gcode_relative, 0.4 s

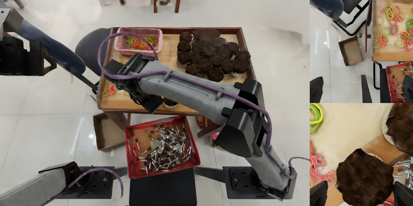R 288 76 65, 22 -13 -97, -71 -70 -7, 72. L 272 348 298, 45 -1 -89, 0 -100 2, 90. Camera 56 52 578, 38 0 -92, 0 -100 0

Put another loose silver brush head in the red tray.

T1 G91 G1 X21.9 Y-22.2 Z8.9 A-0.6 B3.1 C12.5 S58.7
